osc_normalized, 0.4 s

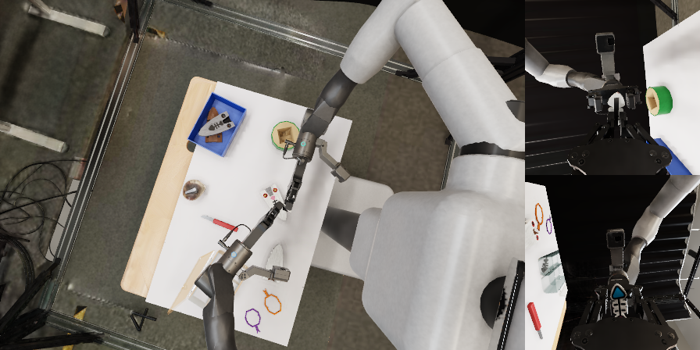R 254 -38 224, 7 99 15, -3 -14 99, 35. L 277 -34 225, -44 -88 -18, 12 14 -98, 8. Camera 325 -62 927, 2 -6 -100, -97 -25 -1

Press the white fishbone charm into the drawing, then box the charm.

[-0.005, -0.075, -0.008, 0.000, 0.000, 0.000, 0.00, 0.000, 0.000, 0.000, 0.000, 0.000, 0.000, 1.00]
